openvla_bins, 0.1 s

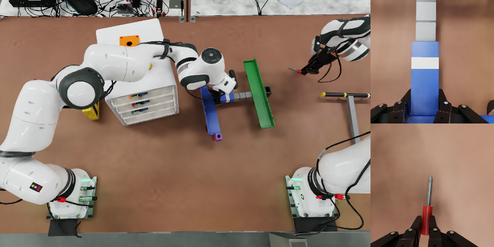R 619 -272 1148, -29 32 90, 31 -86 40, 16. L 155 -120 1091, 19 34 92, 14 92 -37, 39. Camera 1039, -1 -36 -93

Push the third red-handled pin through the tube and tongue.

119 123 117 119 134 149 0 128 128 128 128 128 128 0
